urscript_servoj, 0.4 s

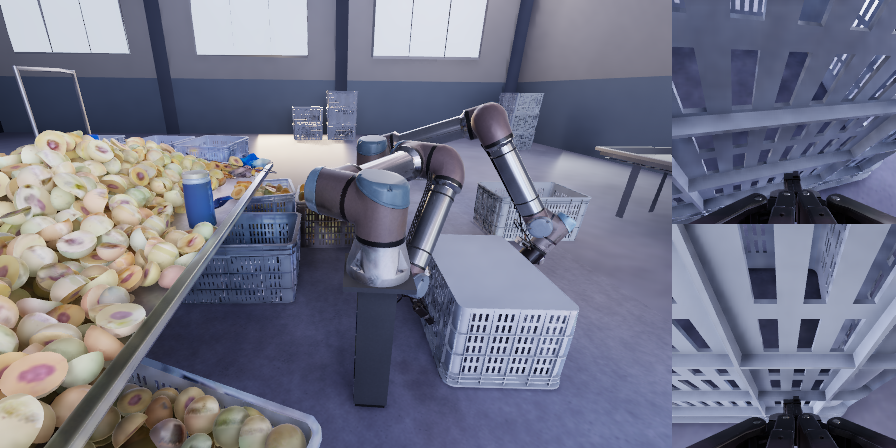R joints -110 -20 76 -116 -102 -18, -561 -182 110, 53 2 -85, 4 -100 0, 1. L joints 324 -3 132 -225 -129 241, -205 81 94, -55 30 -78, 22 95 21, 0. Camera 62 991 804, 5 -92 -38, -100 -6 1
servoj([-1.9209, -0.3411, 1.3348, -2.0291, -1.7743, -0.3205]) # right
rq_move(253) # right
servoj([5.6485, -0.0553, 2.3019, -3.9286, -2.2504, 4.2065]) # left
rq_move(255) # left

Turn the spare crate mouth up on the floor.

servoj([-1.8495, -0.3565, 1.3813, -2.0765, -1.8133, -0.3909]) # right
rq_move(254) # right
servoj([5.4303, 0.0336, 2.2837, -4.2059, -2.1921, 3.8563]) # left
